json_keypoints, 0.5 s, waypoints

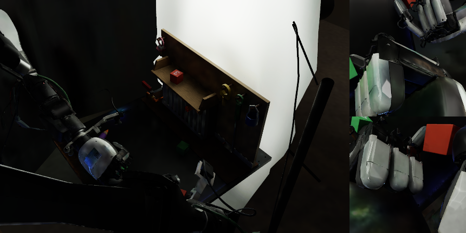R 391 -202 33, 36 19 -91, 46 -89 0, 28, tips 37 98 65, 38 43 71, 24 73 2, 39 70 -12, 51 69 -27. L 316 -31 36, 40 -2 -92, -5 -100 0, 28, tips 11 -102 87, 10 -47 88, 14 -77 23, 30 -77 13, 48 -76 3. Camera 55 -595 775, 47 58 -67, 77 -63 0
{"right": {"points": [347.6, -225.0, 142.7, 379.9, -180.7, 33.3, 402.2, -223.6, 33.2], "thumb": [36.9, 97.5, 64.7], "index": [38.5, 42.7, 71.1], "middle": [23.8, 72.7, 2.4], "ring": [38.6, 70.3, -11.7], "little": [51.5, 68.6, -27.1]}, "left": {"points": [268.5, -27.8, 146.2, 314.8, -54.7, 36.1, 317.3, -6.7, 35.9], "thumb": [11.0, -101.5, 86.8], "index": [10.0, -47.4, 87.5], "middle": [13.9, -77.0, 23.3], "ring": [30.5, -76.7, 13.0], "little": [48.3, -75.7, 3.4]}}

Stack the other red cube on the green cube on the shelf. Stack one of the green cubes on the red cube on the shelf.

{"right": {"points": [420.3, -154.7, 296.4, 466.4, -129.2, 188.1, 472.3, -148.3, 188.0], "thumb": [36.9, 97.6, 64.7]}, "left": {"points": [394.7, 48.1, 268.3, 456.1, 17.7, 169.4, 457.3, 37.4, 166.1]}}
